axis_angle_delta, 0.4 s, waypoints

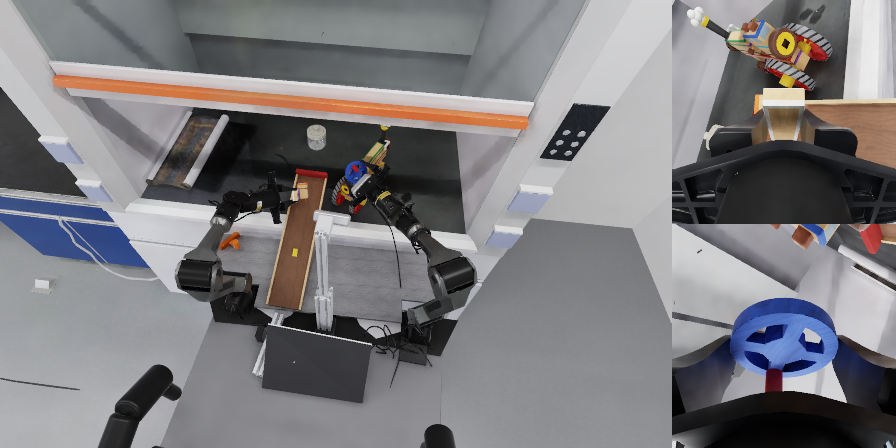R 349 -28 248, 72 69 -6, -59 58 -56, 71. L 280 168 176, 65 -63 -43, -67 -20 -72, 31. Camera -461 -101 1108, 57 10 -82, 17 -98 1

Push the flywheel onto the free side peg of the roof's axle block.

right position: -3.2 4.6 -2.9; rotation: -0.08 -0.29 0.95 13.6; gripper: 5.6
left position: -0.6 -0.4 0.1; rotation: -0.75 0.55 0.36 14.1; gripper: 1.6
